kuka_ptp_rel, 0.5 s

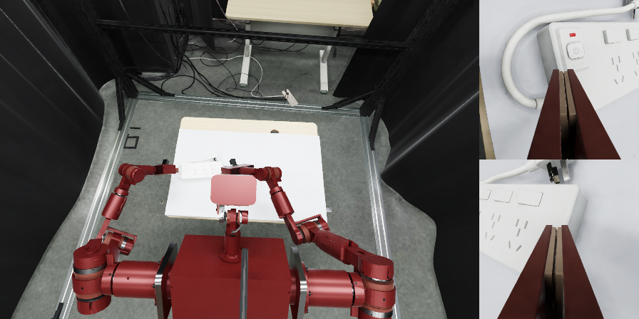R joints -19 108 75 -58 23 53 -6, 529 73 56, 37 60 -70, 38 -79 -48, 0. L joints 10 72 -64 -78 -53 72 -19, 507 326 56, 34 -53 -78, -10 -84 53, 0. Camera 3 -21 1296, 42 2 -91, 4 -100 0

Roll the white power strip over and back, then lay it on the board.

R: PTP_REL {A1 3.81, A2 -1.44, A3 -3.18, A4 9.41, A5 5.39, A6 -6.47, A7 -1.33}
L: PTP_REL {A1 -0.82, A2 1.37, A3 0.42, A4 5.82, A5 -0.42, A6 -3.00, A7 3.58}
